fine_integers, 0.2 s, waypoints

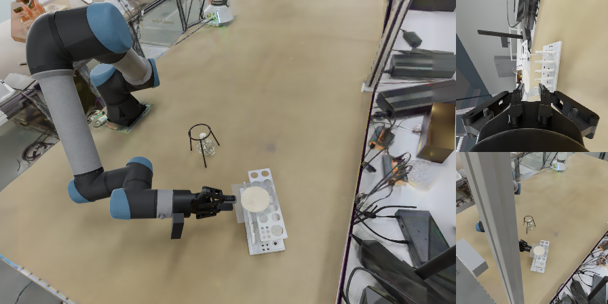R 677 -296 105, 79 52 -34, -28 -19 -94, 34. Camera 883 -585 736, -34 55 -76, 90 42 -11
67696,-29641,10532,-17357,9382,-6601,3412

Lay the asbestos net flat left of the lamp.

70018,-28232,10490,-17366,9380,-6639,2708
